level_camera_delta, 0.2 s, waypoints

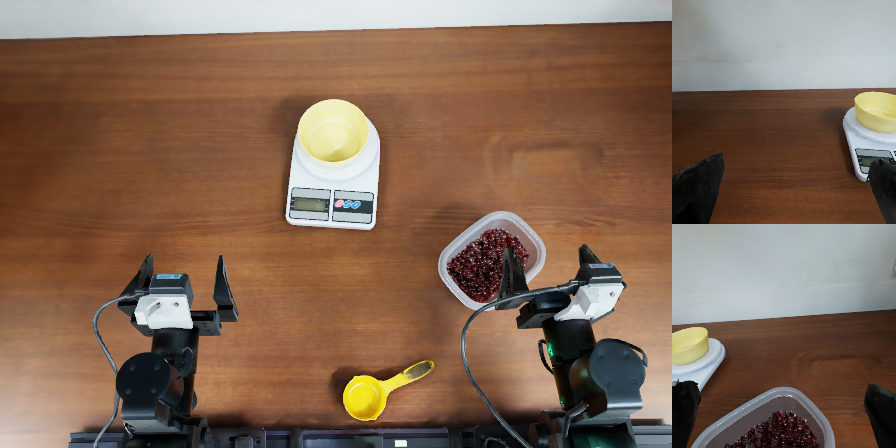R 264 717 208, -8 12 99, 99 11 6, 94. L -218 720 200, -2 13 99, 100 0 2, 95. Camera 905, -2 94 34, 100 2 0

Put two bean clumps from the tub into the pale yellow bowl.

R499497501496498498460
